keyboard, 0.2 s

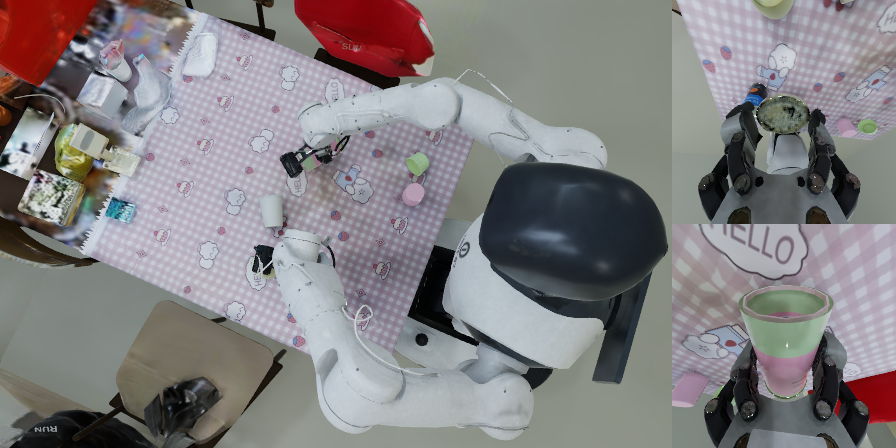R -57 1347 425, -3 100 0, -52 -1 86, 74. L -78 1181 76, 0 100 0, 18 0 98, 68. Camera 1388, -1 99 15, 100 1 0

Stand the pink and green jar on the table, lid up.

R> r10 s27 k4 e2 j7 x41 L> x41
